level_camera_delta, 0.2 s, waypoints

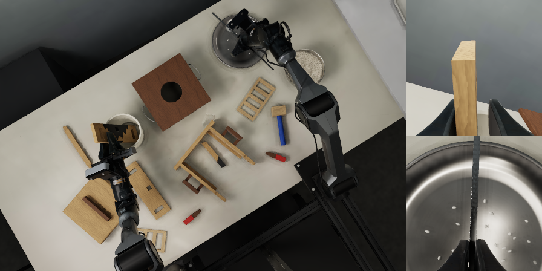R 135 1278 462, -29 92 28, 70 0 72, 4. L -291 1179 110, -31 6 95, 85 -43 31, 21. Camera 1331, 0 100 10, 100 0 0

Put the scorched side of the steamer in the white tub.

R500500500500500500496 L498500499500499501531
